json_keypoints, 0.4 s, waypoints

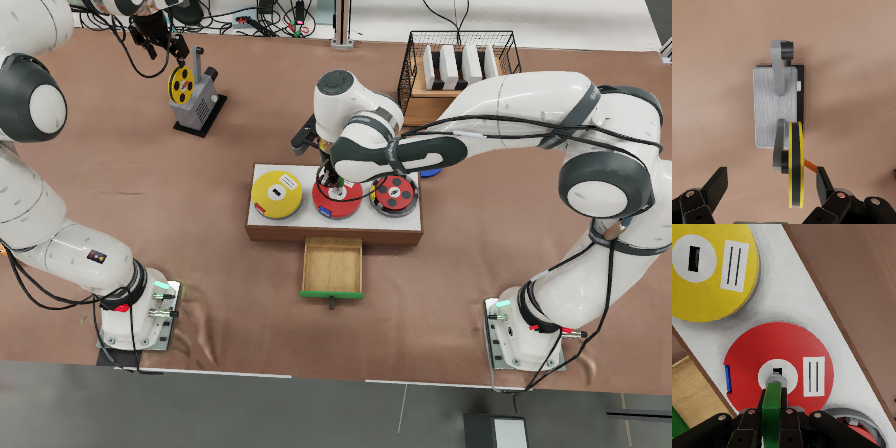R 275 -2 195, -2 -4 -100, 88 -48 0, 14. L 586 484 270, 0 3 -100, -28 -96 -3, 84. Camera -248 -16 1116, 40 1 -92, 5 -100 1
{"right": {"points": [277.2, 3.1, 315.1, 260.0, 6.5, 195.2, 289.4, -9.7, 195.2]}, "left": {"points": [586.6, 480.7, 389.6, 571.5, 434.0, 268.4, 601.0, 533.9, 271.0]}}

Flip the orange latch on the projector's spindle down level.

{"right": {"points": [277.1, 3.2, 315.6, 266.0, 3.3, 195.7, 283.6, -6.4, 195.7]}, "left": {"points": [577.5, 483.2, 389.8, 562.8, 433.5, 269.8, 591.2, 533.2, 269.9]}}
